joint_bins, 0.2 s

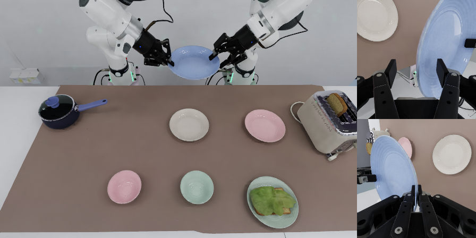R joints -3 -18 21 -116 49 105 4, 420 -60 371, -5 68 -73, 4 -73 -68, 8. L joints -6 -28 -13 -125 -49 107 -8, 405 117 369, 4 -67 -74, 6 -74 68, 61. Camera 1054 -38 886, -59 1 -81, 1 100 1

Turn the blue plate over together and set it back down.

128 128 128 128 128 128 128 0 128 131 129 131 129 126 129 55
